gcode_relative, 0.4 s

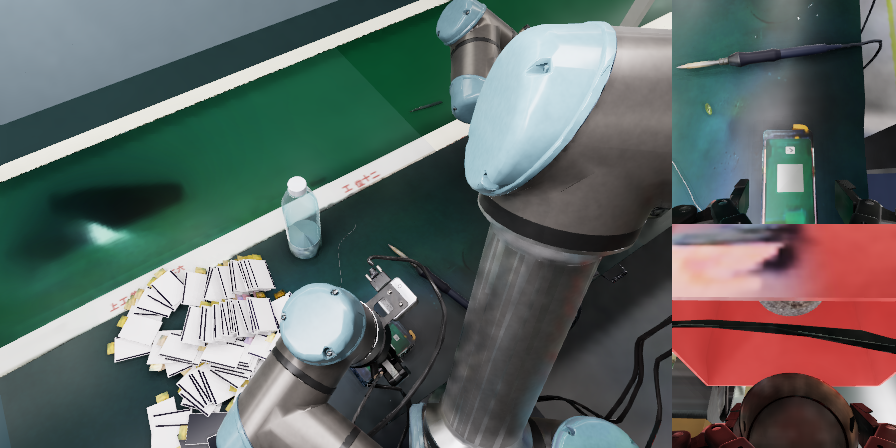R 448 -706 177, -42 -71 -57, 86 -50 0, 85. L 271 -154 84, 2 -33 -94, -100 -9 1, 71. Camera 144 1 768, 44 -27 -86, -53 -85 -1

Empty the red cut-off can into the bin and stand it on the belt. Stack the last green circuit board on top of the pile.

T1 G91 G1 X49.0 Y52.8 Z11.2 A21.2 B-9.0 C0.8 S44.9
T2 G91 G1 X-4.5 Y53.0 Z15.3 A-0.8 B-0.3 C0.0 S71.6
